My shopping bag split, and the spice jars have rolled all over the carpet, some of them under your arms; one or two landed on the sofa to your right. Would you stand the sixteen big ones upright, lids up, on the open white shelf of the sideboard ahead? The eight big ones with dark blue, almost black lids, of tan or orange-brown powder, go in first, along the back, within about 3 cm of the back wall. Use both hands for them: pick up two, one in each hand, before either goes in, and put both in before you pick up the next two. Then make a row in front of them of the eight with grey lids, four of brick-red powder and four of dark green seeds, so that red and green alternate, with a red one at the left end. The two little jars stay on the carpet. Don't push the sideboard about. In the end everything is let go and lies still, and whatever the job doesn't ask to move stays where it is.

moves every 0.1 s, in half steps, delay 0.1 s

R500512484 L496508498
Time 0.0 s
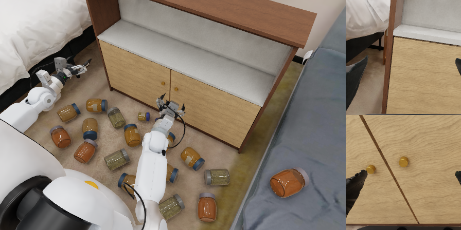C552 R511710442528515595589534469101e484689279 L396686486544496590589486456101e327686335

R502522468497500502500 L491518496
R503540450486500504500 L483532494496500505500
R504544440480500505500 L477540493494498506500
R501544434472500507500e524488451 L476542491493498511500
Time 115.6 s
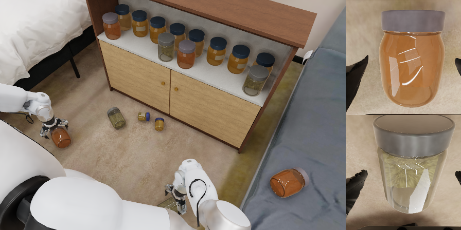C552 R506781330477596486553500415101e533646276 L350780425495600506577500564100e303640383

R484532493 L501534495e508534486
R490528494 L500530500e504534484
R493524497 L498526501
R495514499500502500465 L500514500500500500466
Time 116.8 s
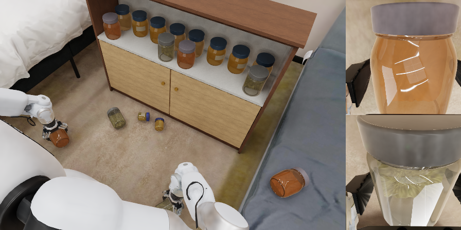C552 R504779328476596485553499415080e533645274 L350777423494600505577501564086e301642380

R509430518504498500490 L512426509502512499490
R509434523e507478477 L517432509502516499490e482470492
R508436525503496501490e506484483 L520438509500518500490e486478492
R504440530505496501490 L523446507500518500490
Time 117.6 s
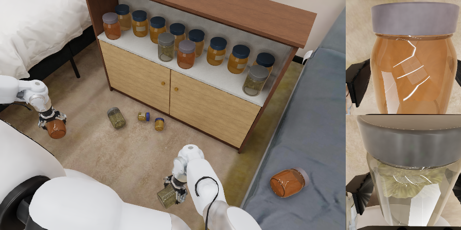C552 R506756337478597488559503419080e537637269 L357755423493600505590504543086e297631380

R503456540512496497490 L535460516502516499490
R501472525508498498490 L518476510502508499490
R503488512 L511488510
R501496506 L503494505
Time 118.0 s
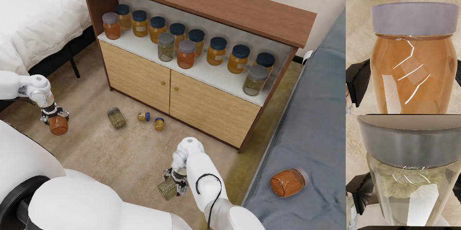C552 R507750342480598492560506420080e537635269 L361750425495600506593502537086e297631381

R500496504 L501496506
R500496504 L503498505
R500496504 L503498505
R500498504 L502498503
L502498503
hold
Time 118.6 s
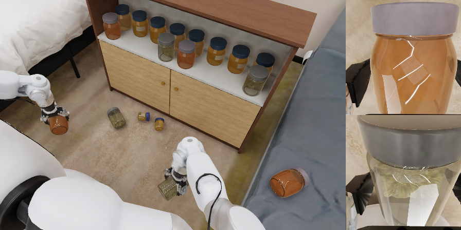C552 R507750342480598492560506420080e537634269 L361750425495600506593502537086e297631381

hold
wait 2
R502486511 L512486504
R504472519 L524470509
R509450539506498499490 L551446519507504496490
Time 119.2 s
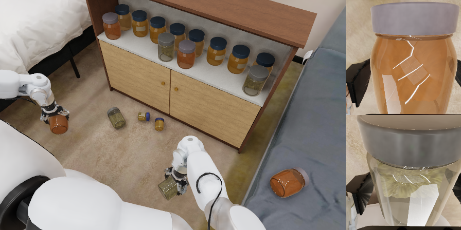C552 R507748343480598492560506420080e538634269 L362747426494600506593503537086e297631381

R509434550510496497490 L565430524512508493490
R514420562518494491490 L566430526515510491490
R517416567523494488490 L559434525518512491490
R516424558523494488490 L546448519516512493490
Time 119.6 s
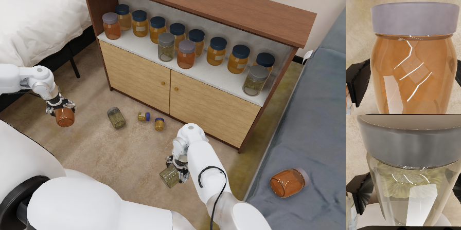C552 R509733355485599502563511423080e539630269 L374734431500599516595495531086e298630382

R516434551523494488490 L540456513514510492490
R514444543522494489490 L530464512515508494490
R513446541521494488490 L532464514515508494490
R515444545521494488490 L535464512515510494490
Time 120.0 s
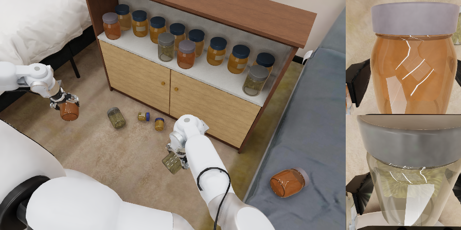C552 R512722364493598517568517428080e539627266 L381727433506596526596488523086e297628382

R511446542519494489490 L534464515515510494490
R515446545519496489490 L540458516516510493490
R513446548521496488490 L545452520521512492490
R515446549520494486490 L552448520521512492490
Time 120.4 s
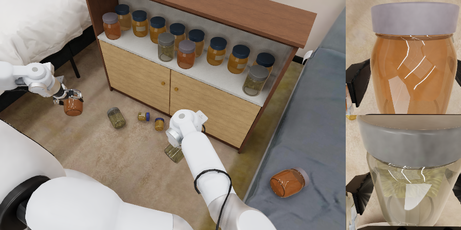C552 R515711374501595530572521433080e540625265 L389719437513592537597481514086e297627382

R510450545518494487490 L551450519521512492490
R513450546518496487490 L554448521523512491490
R512450547518496487490 L554450521522512494490
R513452548518494487490 L556450520522512494490
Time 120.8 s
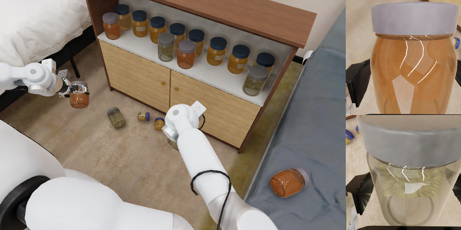C552 R518701383509591541576521438080e540624266 L398709442520584550597476502086e298628383

R511452549519494489490 L556450520523512491490
R513454548518496487490 L555454518524512493490
R513454548518496487490 L553456519522512494490e515532505
R509454550516496488490 L556456520522512494490e517534506
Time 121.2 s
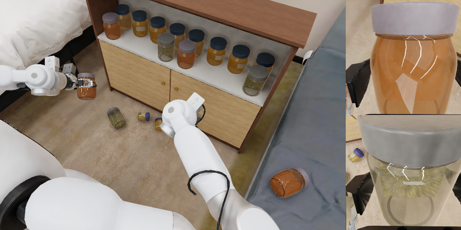C552 R521692392515584553580521444080e540623267 L409699447528574561596473489086e301632385

R512454551515496486490 L555454523522510494490
R513454553517496485490 L556456520522510494490
R513454553517496485490 L555456523523510496490
R515456552517496485490 L555458523523510496490
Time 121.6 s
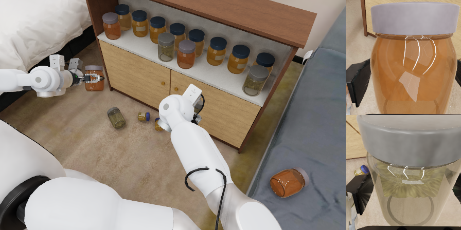C552 R524683402522576562583518448080e540624271 L419690453534562571594473478086e305638386

R516456554517496485490 L557458525523510496490
R515460552517498485490 L555460526524508497490
R516460554517498485490 L555460526524508497490
R513462553515496486490 L557462525523508496490
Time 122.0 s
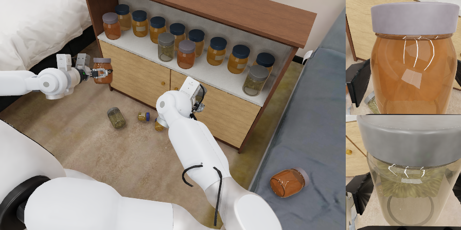C552 R527675412528565571586515452080e540625275 L430681458540548578592476468086e311644389

R516462554515498486490 L556460527524508497490
R516462554517498485490e496518528 L556462527524506497490
R514464555516498484490e494520529 L557462529526506496490e540536509
R514470555514498485490 L557464529526506496490e542534508
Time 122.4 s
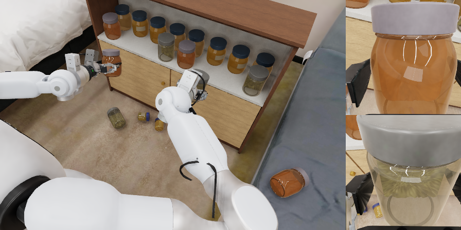C552 R531666423534553578589510455080e540627280 L441673464545531584589482459086e318649392

R515472556515498486490 L554466528524506497490
R519478559515500486490 L555466530524504497490
R521484559514500485490 L556462532524504497490
R520494560512500486490 L556468536524504497490
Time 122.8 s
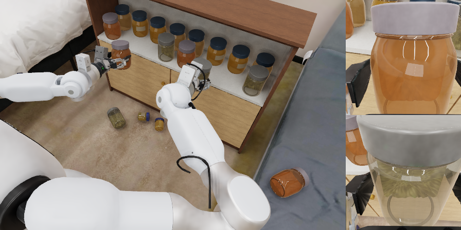C552 R535661434538540583590505456080e539630287 L452666470548516586588489453086e327654394

R522498561512500486490 L555472542526504496490
R525504562510500489490 L550484549524502497490
R526510559508500490490 L547490551522502498490
R526510559507500491490 L543494556518500499490e552522506
